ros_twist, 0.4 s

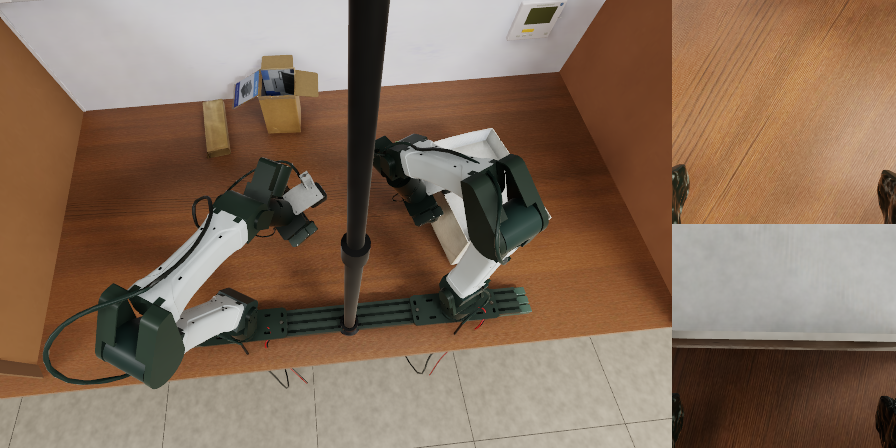R 248 -217 105, 10 -49 -87, -98 -21 1, 93. L 224 92 151, 39 -38 -84, -85 -50 -17, 93. Camera -190 34 890, 46 -3 -89, -9 -100 -2

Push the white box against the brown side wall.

right_twist: {linear: {x: 0.013, y: -0.043, z: -0.006}, angular: {x: 0.00, y: -0.01, z: 0.00}}
right_gripper: {position: 0.093}
left_twist: {linear: {x: 0.000, y: 0.000, z: 0.000}, angular: {x: 0.00, y: 0.00, z: -0.01}}
left_gripper: {position: 0.093}
